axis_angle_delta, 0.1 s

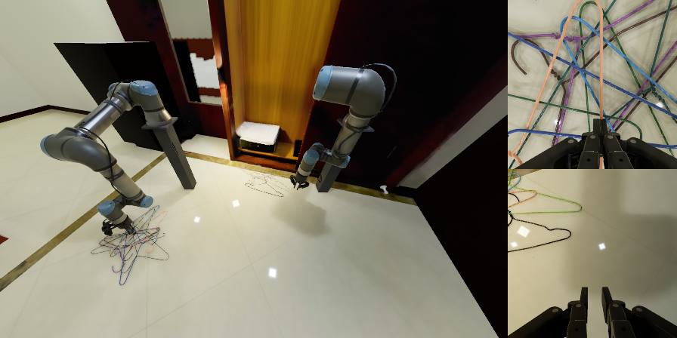R -232 -292 293, 10 4 -99, -51 -85 -8, 20. L -480 858 50, -7 2 -100, 63 78 -3, 3. Camera -891 -8 1075, 73 2 -68, 3 -100 0

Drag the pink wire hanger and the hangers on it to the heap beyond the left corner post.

right position: 0.0 0.0 0.0; rotation: -0.66 0.00 0.75 0.1; gripper: 2.0
left position: 0.2 0.3 0.0; rotation: 0.03 0.11 -0.99 0.5; gripper: 0.0
